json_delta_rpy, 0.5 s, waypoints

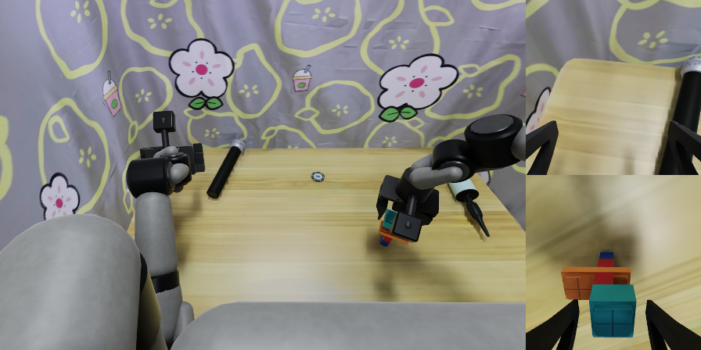R 393 -229 86, -1 0 -100, 44 90 0, 53. L 554 274 127, 83 11 -55, 14 -99 0, 89. Base. Camera 64 60 569, 69 0 -72, 0 -100 0

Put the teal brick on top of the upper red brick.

{"right": {"position": {"x": 3.4, "y": -1.7, "z": 39.9}, "rotation": {"roll": 0.1, "pitch": 0.3, "yaw": 0.1}}, "left": {"position": {"x": 0.0, "y": -0.2, "z": -0.2}, "rotation": {"roll": -0.1, "pitch": 0.0, "yaw": -0.1}}}
